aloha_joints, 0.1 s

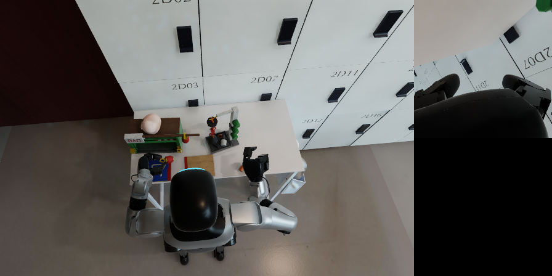R joints 4 -54 49 -7 -83 72 -32, 275 -259 129, 76 -53 -39, 65 57 50, 57, tips -18 50 129, -19 117 126, -50 44 58. L joints -5 28 -1 -30 -24 73 20, 290 153 94, 39 -81 -44, 80 54 -27, 30, tips 10 64 123, 11 102 130, 46 41 54. Camera -126 -34 1085, 46 -1 -89, -7 -100 -2
[-0.080, 0.483, -0.024, -0.516, -0.422, 1.274, 0.343, 0.32, 0.010, 0.064, 0.123, 0.011, 0.102, 0.130, 0.046, 0.041, 0.054, 0.068, -0.939, 0.860, -0.128, -1.442, 1.256, -0.565, 0.60, -0.018, 0.050, 0.129, -0.019, 0.117, 0.126, -0.050, 0.044, 0.058]

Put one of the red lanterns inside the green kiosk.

[-0.136, 0.328, 0.067, -0.430, -0.435, 1.382, 0.434, 0.00, 0.010, 0.064, 0.123, 0.011, 0.102, 0.130, 0.046, 0.041, 0.054, 0.068, -0.939, 0.860, -0.128, -1.442, 1.256, -0.565, 0.66, -0.018, 0.051, 0.129, -0.019, 0.117, 0.126, -0.050, 0.044, 0.058]
